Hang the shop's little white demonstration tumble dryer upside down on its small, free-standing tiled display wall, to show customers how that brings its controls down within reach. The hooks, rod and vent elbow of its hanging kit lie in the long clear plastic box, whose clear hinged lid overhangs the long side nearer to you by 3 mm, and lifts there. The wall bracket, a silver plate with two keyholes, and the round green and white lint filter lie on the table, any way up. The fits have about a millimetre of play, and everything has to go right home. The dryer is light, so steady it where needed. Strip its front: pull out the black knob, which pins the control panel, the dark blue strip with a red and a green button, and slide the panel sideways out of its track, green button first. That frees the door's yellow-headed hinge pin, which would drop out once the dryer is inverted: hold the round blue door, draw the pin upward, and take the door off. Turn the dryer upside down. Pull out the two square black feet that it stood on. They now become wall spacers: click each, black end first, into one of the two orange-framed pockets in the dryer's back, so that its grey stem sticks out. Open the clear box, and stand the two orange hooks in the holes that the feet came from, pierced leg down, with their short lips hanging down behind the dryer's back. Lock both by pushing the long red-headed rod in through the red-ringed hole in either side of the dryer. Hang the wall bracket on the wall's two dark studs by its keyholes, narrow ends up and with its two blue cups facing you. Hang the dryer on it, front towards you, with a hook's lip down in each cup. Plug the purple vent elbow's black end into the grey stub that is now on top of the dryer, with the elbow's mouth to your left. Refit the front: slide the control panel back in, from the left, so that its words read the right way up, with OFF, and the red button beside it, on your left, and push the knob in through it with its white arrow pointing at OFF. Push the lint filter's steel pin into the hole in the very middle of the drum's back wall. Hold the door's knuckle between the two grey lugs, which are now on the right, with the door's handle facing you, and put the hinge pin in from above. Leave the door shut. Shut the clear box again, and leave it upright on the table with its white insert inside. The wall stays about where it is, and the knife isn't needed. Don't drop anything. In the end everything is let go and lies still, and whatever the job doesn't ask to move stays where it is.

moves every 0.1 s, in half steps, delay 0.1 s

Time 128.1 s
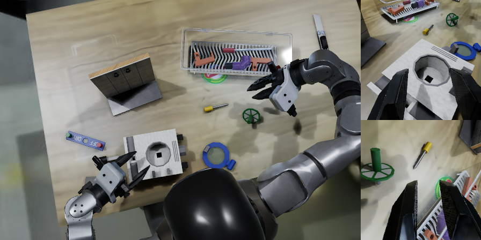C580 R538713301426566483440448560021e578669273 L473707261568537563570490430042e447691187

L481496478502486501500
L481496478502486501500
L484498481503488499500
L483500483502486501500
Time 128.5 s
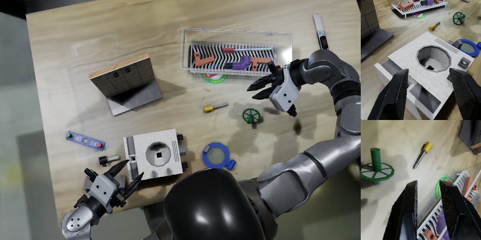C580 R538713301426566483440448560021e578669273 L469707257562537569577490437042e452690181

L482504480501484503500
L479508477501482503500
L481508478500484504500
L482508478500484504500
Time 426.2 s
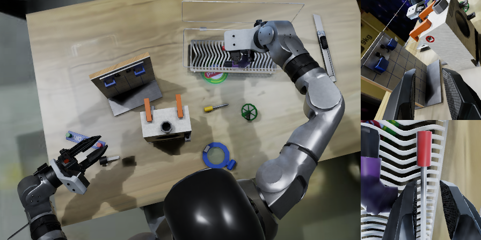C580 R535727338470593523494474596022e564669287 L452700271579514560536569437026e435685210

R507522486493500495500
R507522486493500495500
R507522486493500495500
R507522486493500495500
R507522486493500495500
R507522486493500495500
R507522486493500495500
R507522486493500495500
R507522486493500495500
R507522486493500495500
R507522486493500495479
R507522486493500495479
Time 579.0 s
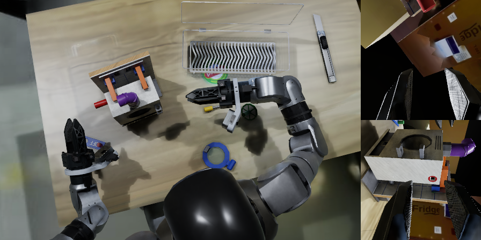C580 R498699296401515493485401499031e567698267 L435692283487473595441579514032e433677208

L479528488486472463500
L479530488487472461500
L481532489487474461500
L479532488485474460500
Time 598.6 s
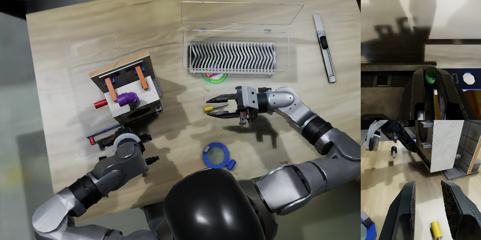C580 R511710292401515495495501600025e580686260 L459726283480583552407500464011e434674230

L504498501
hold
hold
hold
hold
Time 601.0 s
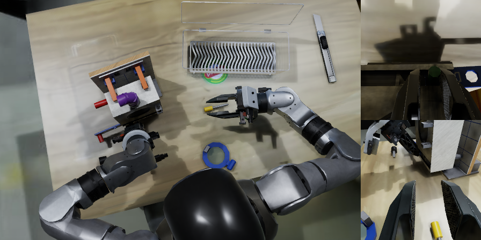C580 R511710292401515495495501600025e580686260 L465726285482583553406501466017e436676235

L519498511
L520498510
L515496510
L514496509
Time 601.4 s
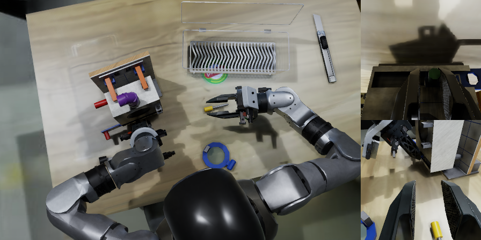C580 R511710292401515495495501600025e580686260 L469726286482583553406501466017e438678239

L512496509
L512498509e511490521
L512498509e511488521
L509502504
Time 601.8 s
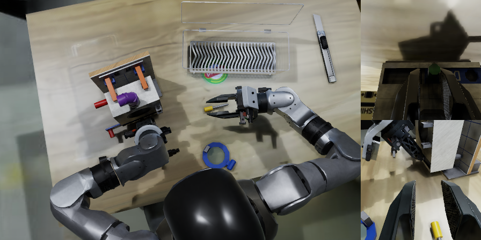C580 R511710292401515495495501600025e580686260 L471725288481582554406501465017e440678241

L513506500
L507502503
L507502505
L507502505
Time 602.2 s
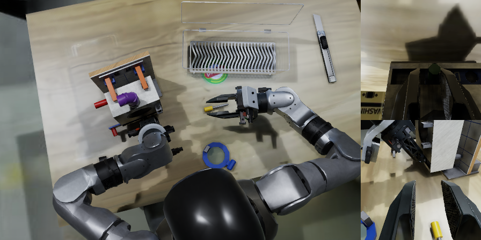C580 R511710292401515495495501600025e580686260 L473725288482583553406502465017e441677244

L509502505e511488517
L507500505e510484519
L507502503
L510506502
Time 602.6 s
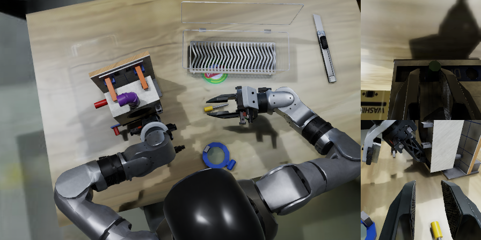C580 R511710292401515495495501600025e580686260 L475725289481582554406501465017e443676246

L509502504
L509500505
L505500504
Le507490509
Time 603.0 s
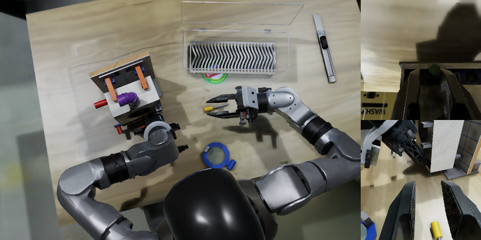C580 R511710292401515495495501600025e580686260 L477725290482583553406502465017e444676247

Le504490508
hold
L501504498
hold
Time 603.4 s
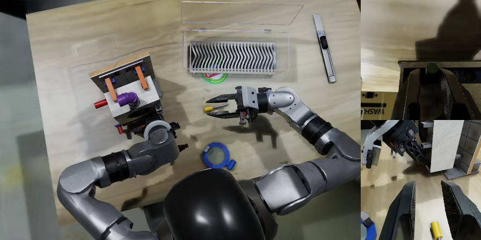C580 R511710292401515495495501600025e580686260 L476725290480582553407501464017e444675248

hold
L506500502
L509500504
L509500504
L509500505
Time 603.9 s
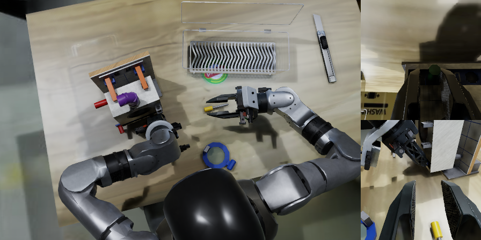C580 R511710292401515495495501600025e580686260 L478725290482583553406501465017e445675248

L507500505
L506500507e513486516
L506500507e513482516
L509502505
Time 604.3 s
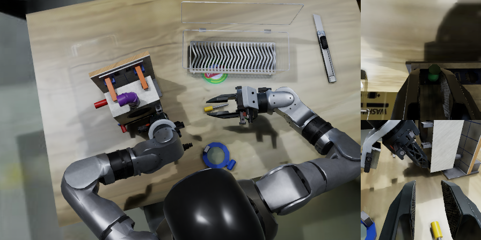C580 R511710292401515495495501600025e580686260 L479725291481582553406501465017e446675250

L507506503
L507502505
L508498507
L506498507e512486513
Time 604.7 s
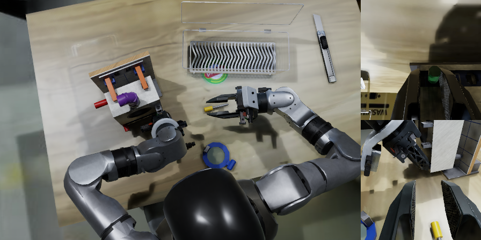C580 R511710292401515495495501600025e580686260 L481726291481583553406501465017e448674252

L500498504e509486510
hold
hold
hold
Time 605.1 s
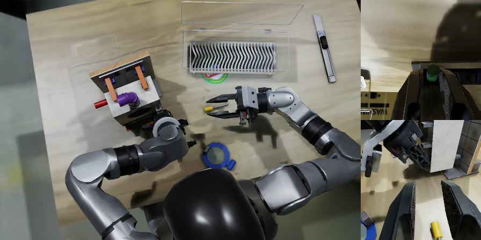C580 R511710292401515495495501600025e580686260 L481725292481583553406501465017e449672253

hold
L502500501501500503506
L502500501501500503506
hold
L497498503
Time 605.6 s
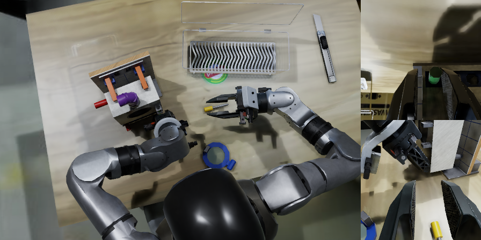C580 R511710292401515495495501600025e580686260 L482726291481583553406501465022e450672253

L497498503
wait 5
L500490496
L504482491
L507474486
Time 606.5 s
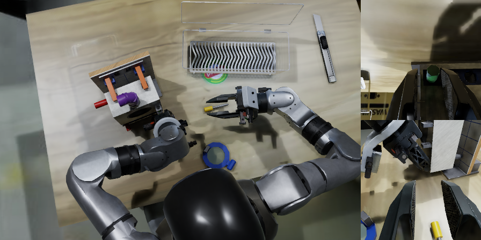C580 R511710292401515495495501600025e580686260 L481725291479582553407499465022e450672253

L510472485
L509472482e500470504
L511474483e504464506
L508478479497498497516
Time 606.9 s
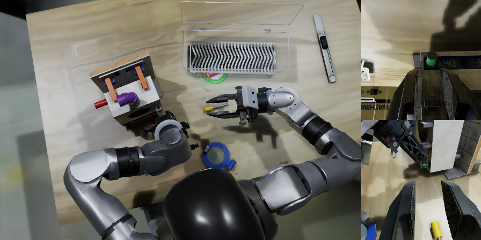C580 R511710292401515495495501600025e580686260 L482720290479581555406500465022e449669253

L507482475494498493516
L507476475496496494509
L510470478498496493500e504464501
L511476483498498495500e509460504
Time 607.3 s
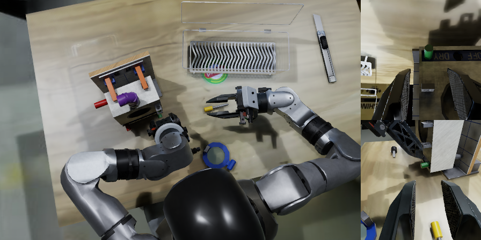C580 R511710292401515495495501600025e580686260 L483715287480582554407501464038e449664254

L510482480494492487500
L509486476491488479500
L511480481494486476500
L515476484492484471500e488480487
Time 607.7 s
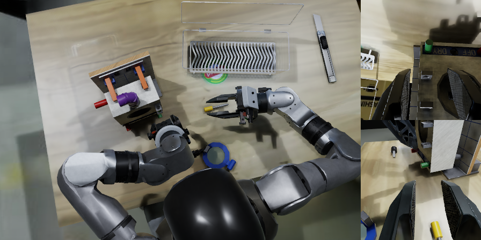C580 R511710292401515495495501600025e580686260 L484711284483584552409506459038e449659253

L515476482490480464500e485480484
L513476481489478460500
L516478480490478458500
L516478485490480458500
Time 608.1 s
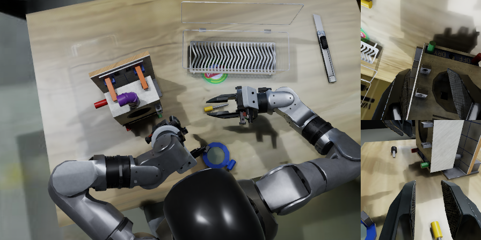C580 R511710292401515495495501600025e580686260 L486707281494589546417521448038e446656250

L516474485492480459500
L514474486492480459500
L514474486492480459500
L511476489492480459500
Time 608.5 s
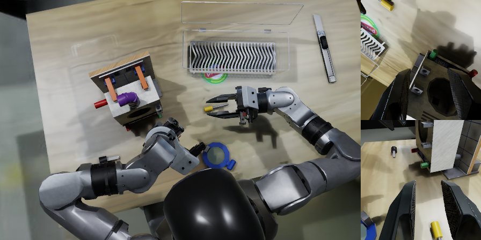C580 R511710292401515495495501600025e580686260 L487703279509591541432536437038e441659245

L509476488493482457500
L507476488493482457500
L507474488493484457500
L507474488495484457500
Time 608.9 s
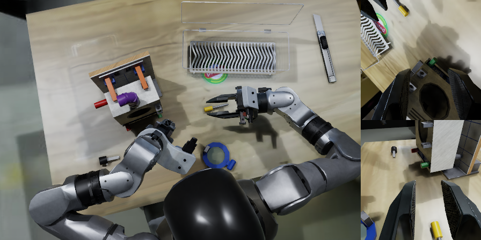C580 R511710292401515495495501600025e580686260 L488699277526588539451547426038e436663238

L504476489495484457500
L502476488493486457500
L500476489493486457500
L497476490493486457500
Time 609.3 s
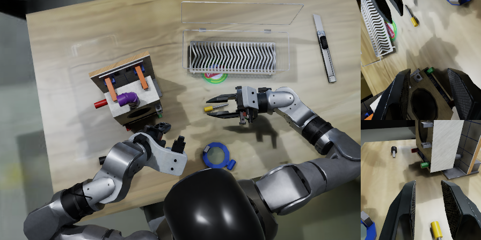C580 R511710292401515495495501600025e580686260 L488697274543582538472553420038e433668230

L495476492493486457500
L490478492493486455500
L488478491493486455500
R489498494494502500500 L491480495496490464500
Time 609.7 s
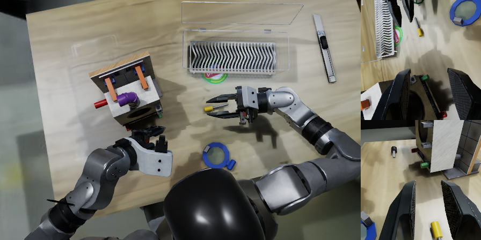C580 R511710292401515495495501600025e580686260 L486694272559571538493552415038e431671220

R479496488490502498500 L494480498500494472500
R470492482486500497500 L494484498500494478500
R471492481484500496500 L491490496497494480500e502492473
R470492482486500497500 L493490495496494482500
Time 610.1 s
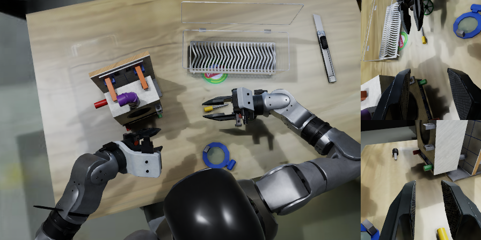C580 R507710290401516495496506600025e581686260 L485692272567562540505550414038e431672213

R471496481488500498500 L493492495494494481500
R469498480489500496500 L494496493493494478500
R470500478489500496500 L491492496495494479500
R468500477489498496500 L491490496496494482500
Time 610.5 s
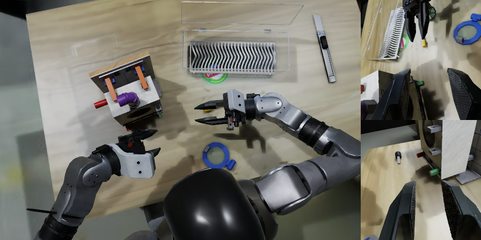C580 R503709288402518495497513599025e580685261 L483692271572556541513547413038e431671210

R470500478488498498500 L491490496498494482500
R475500482490500498500 L493492497497496484500
R475502480490500498500 L490492498497496484500
R474504478493498497500 L490490498496496483500
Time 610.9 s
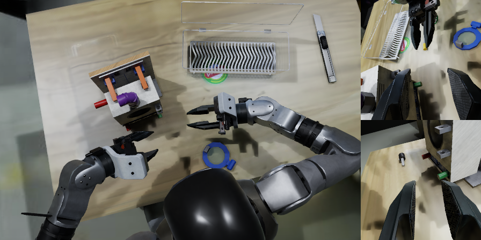C580 R498710285402520494498518598025e579686263 L482691270575551542519544412038e432671207

R470504476491498496500 L489494494494496483500
R471506474491498496500 L489492494496494483500
R469506474491498496500 L489492494496494482500
R473506475493498497500 L489492496497494484500
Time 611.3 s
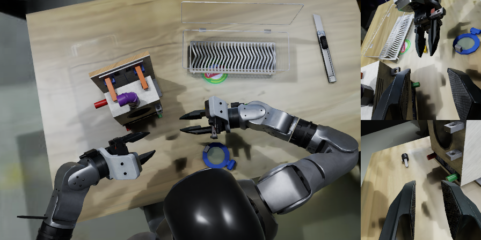C580 R494711282403522493498522597025e578688264 L480691269578546542525540412038e432671205

R472506477495498496500 L488490498497494484500
R473508475495496496500 L486492497496496483500
R471508474495496496500 L487492495494496481500
R474512473496496494500 L487492495494494481500
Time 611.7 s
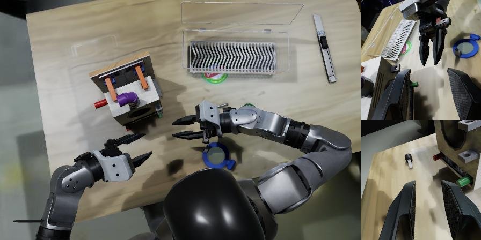C580 R489712279403524492499526597025e575690265 L478690269581540543530536411038e433671203

R474512473496496494500 L487490495496494482500
R475510476498496495500 L489490496497496484500
R475510476500496496500 L487492495497496484500
R473512475502496494500 L485492494496494483500
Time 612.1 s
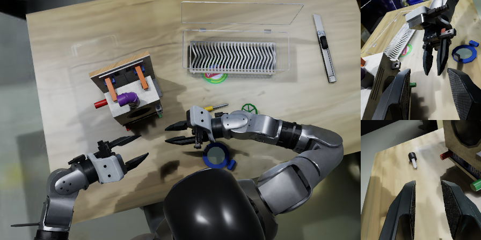C580 R485713276404526491499528596025e572693266 L476690268583534545535530411038e433671202

R473512475503496493500 L485492494494494481500
R471514474503494493500 L484490496496494482500e504508491
R473512475502494494500 L484490496496494482500
R475512476502496494500 L484490496497494484500
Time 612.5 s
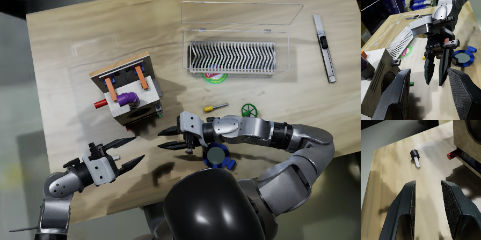C580 R480715273405529490498528596025e568696268 L473690267584528546540524412038e434672200

R477516481503498493500 L484490496496494483500
R473516481505496491500 L482492496496494483500
R471516481508496490500 L481492495496494482500
R472518483508496490500e465520502 L481492493496494482500
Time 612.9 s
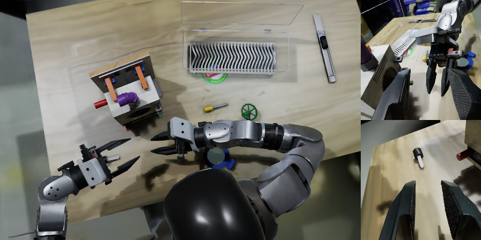C580 R476717270406533489498526597025e564699269 L470689266585523548545518412038e434673199

R473520481508496490500e466520500 L481490495496494482500
R478514485507496492500 L484490496496494483500
R479516488510496491500 L482490496496494482500
R475518486510496491500 L479490492495492479500
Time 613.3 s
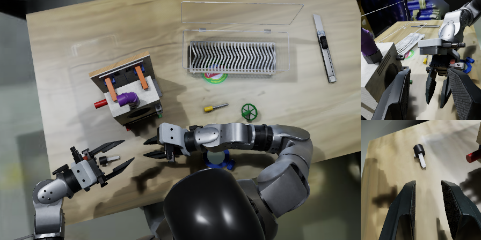C580 R471720268408539490499523597025e558702270 L467689266585517550549512413038e435673198

R471518485511496489500 L477490493495492479500
R473518486511496489500 L477490493496492482500
R479516488510496491500 L478490496497492484500
R478514490512496492500 L479492494496492482500
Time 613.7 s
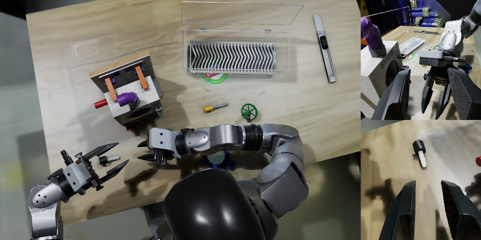C580 R467723267411544491499518598025e553703271 L464688264584511553553504415038e435674197

R480512490512496492500 L479490494496492482500
R480510490512496492500 L479490494496492482500
R482510491511496493500 L479490494497494484500
R482508491508496495500 L480492497497494486500
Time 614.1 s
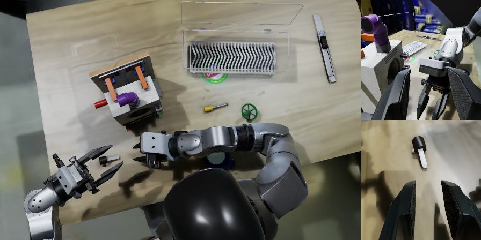C580 R464725266413549492499513599025e548704272 L461688263583505556556497417038e436674195

R483508494508496495500 L482494496497494486500
R485504494508498496500 L484494496496494488500
R487504495508498496500 L486494497498494489500
R489502494508498496500 L486494497498494489500
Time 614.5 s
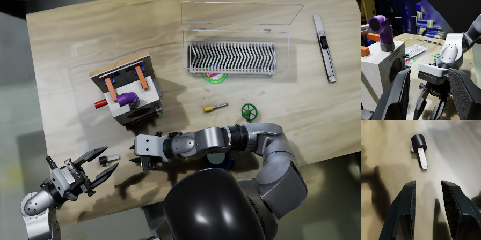C580 R462727266415553494499510600025e545704272 L459687263582501557557493418038e436674195

R487500495510496497500 L486494497496494488500
R487500495510496497500 L484494496496494488500
R487502495508496496500 L484494496498494489500
R487502495508496496500 L484494496498494489500
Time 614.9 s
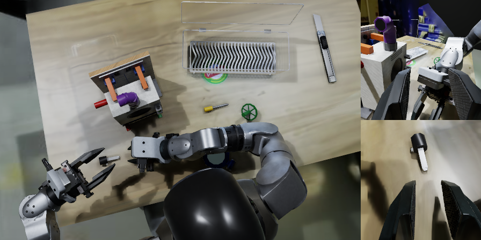C580 R461728265417555495498507600025e542704273 L457687262581497559559489420038e436674194

R489502496508496496500 L487494495498494489500
R487500495510498497500 L485496494495494490500
R487500495510498497500 L484494496497494490500
R485500494507496498500 L484494496497494490500e504506495
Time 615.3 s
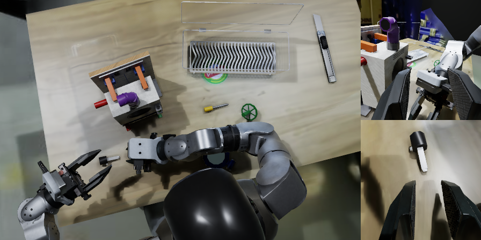C580 R459729265418558496498504600025e540704273 L455687261579494561560485421038e436674194

R490500498507496498500 L488494498497496490500
R493498497506496500500 L493496497498496493500
R493494495 L494498498
R493494495 L496496499
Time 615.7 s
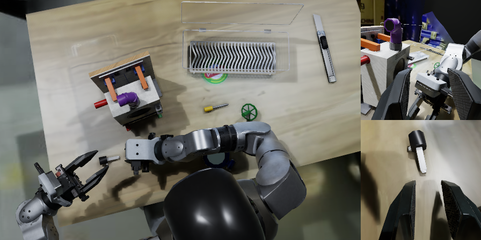C580 R459730266419559497498502600025e538704273 L454687261578493562560482422038e437675193

R493494495 L496496499
R493492495 L496496499
R493492495 L496498499
R493492495 L496498499
R493492495
R493492495
R493492495
R493492495 L497496501
R495494496
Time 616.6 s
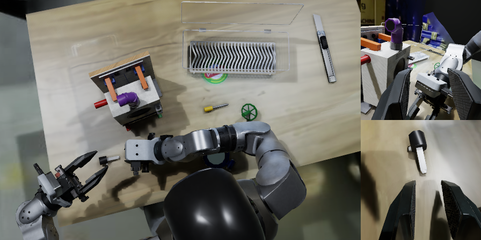C580 R458730266419559497497501600025e538704273 L453686261577492563561481423038e437675193

R495496496
R497496497
R499496497
hold
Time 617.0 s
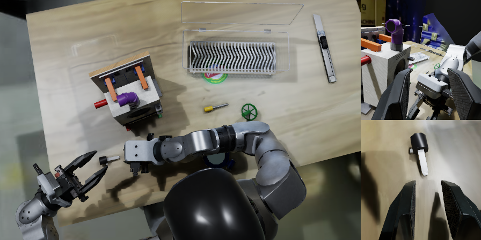C580 R458729265419558497497500600025e538704273 L453686261577492563561481423038e437675193

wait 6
R485506499500500500495
R475510497499500502495
R471512498
R477512500
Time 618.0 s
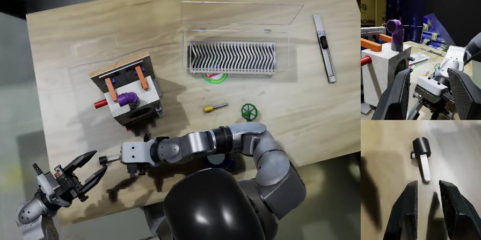C580 R455730264419558497496500600020e536704273 L453686261577492563561481423038e437675193

R481510499
R483510500
R489506500
R489504500
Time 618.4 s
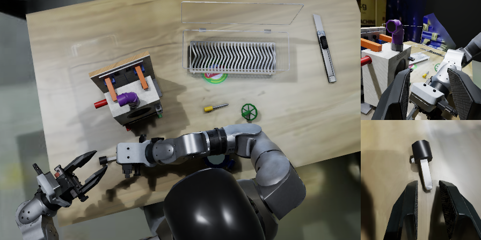C580 R453732264419558497497500600020e533704272 L453686261577492563561481423038e437675193

R489504500
R485506499
R485506499
R489504500
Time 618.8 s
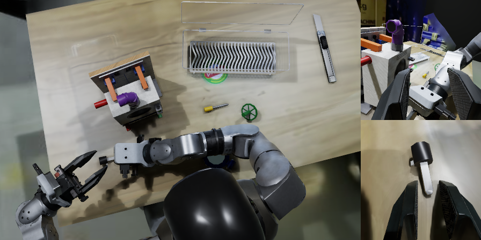C580 R451733264418558497497500600020e532704272 L453686261577492563561481423038e437675193

R495504502
R497504501
R500504500
hold
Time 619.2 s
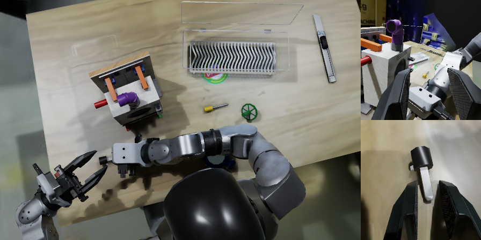C580 R450733264418557497497500600020e531704271 L453686261577492563561481423038e437675193

hold
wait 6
R500502500500500500480
R500502500500500500480
R500502504500502500492
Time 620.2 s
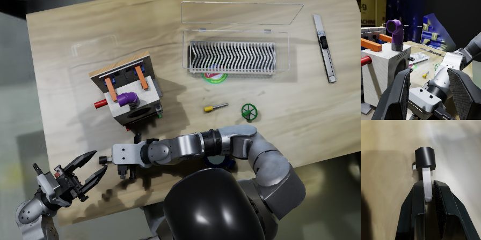C580 R449733263418557496496501600008e531704271 L453686261577492563561481423038e437675193

R502502505500502500494
R502502505500502500494
R502502505501502498494
R503502503
R503502503
R503502503
R503502503
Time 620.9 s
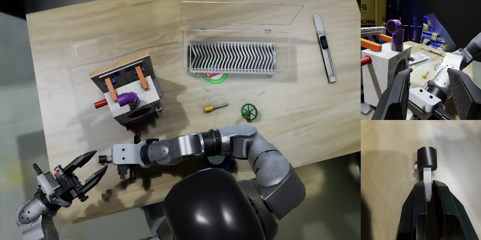C580 R449733264418557496496501600007e531704271 L453686261577492563561481423038e437675193

R502502505
R501502503
hold
R501502503
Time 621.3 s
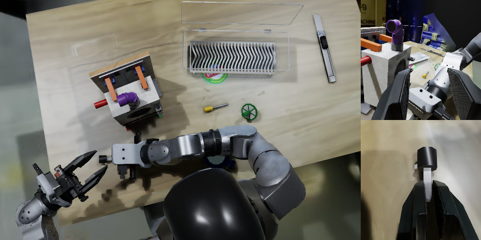C580 R449733264418557497496500600007e531704271 L453686261577492563561481423038e437675193

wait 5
R506492500499500502494
R510480497
R512468492500498504494
R510460485497494507494
R506454483496494509494
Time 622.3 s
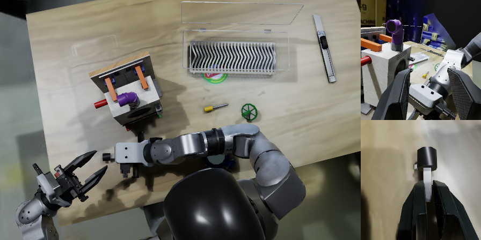C580 R452732265419559498497499600007e533704272 L453686261577492563561481423038e437675193

R504460484496496509494
R506462483498492512494
R512464485496490516494
R516460487497488520494
